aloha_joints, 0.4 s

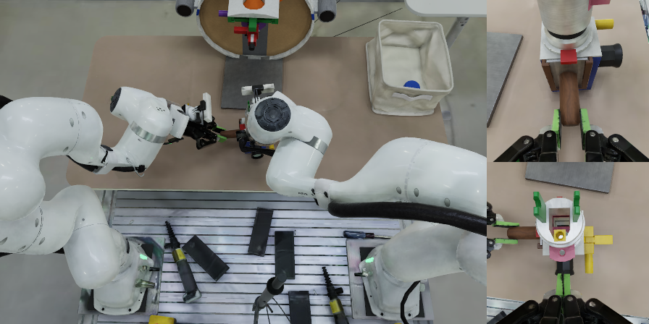R joints 32 -20 27 -140 -10 136 57, 294 0 162, 37 6 -93, 15 -99 0, 0. L joints -63 -20 34 -158 -75 153 121, 351 109 70, 8 -74 -67, -99 -10 -1, 24. Camera -245 18 1165, 42 2 -91, 2 -100 -1
[-1.104, -0.351, 0.589, -2.759, -1.303, 2.667, 2.115, 0.28, 0.557, -0.345, 0.474, -2.441, -0.183, 2.370, 1.002, 0.00]

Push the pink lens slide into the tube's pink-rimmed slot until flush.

[-1.104, -0.351, 0.589, -2.759, -1.303, 2.667, 2.115, 0.00, 0.538, -0.308, 0.468, -2.416, -0.203, 2.382, 0.995, 0.00]
